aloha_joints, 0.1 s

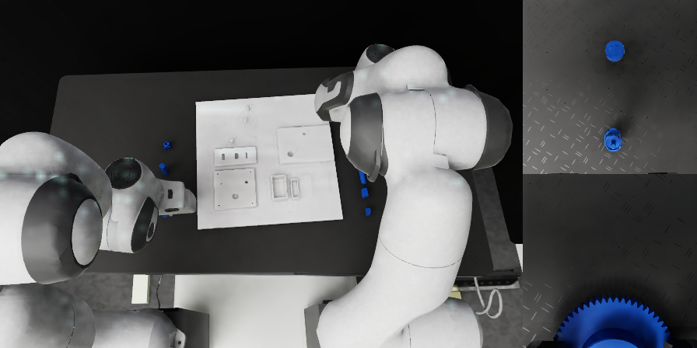R joints -1 37 -5 -119 7 156 32, 568 -319 22, 0 0 -100, 2 -100 0, 47. L joints -5 7 1 -172 5 178 34, 297 222 61, -1 1 -100, 3 -100 -1, 33. Camera 15 -39 1057, 35 0 -94, -4 -100 -1
[-0.091, 0.122, 0.013, -2.996, 0.082, 3.115, 0.600, 0.43, -0.024, 0.651, -0.087, -2.084, 0.127, 2.727, 0.556, 0.61]

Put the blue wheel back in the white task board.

[-0.091, 0.122, 0.013, -2.996, 0.082, 3.115, 0.600, 0.43, -0.024, 0.639, -0.088, -2.097, 0.126, 2.726, 0.549, 0.62]
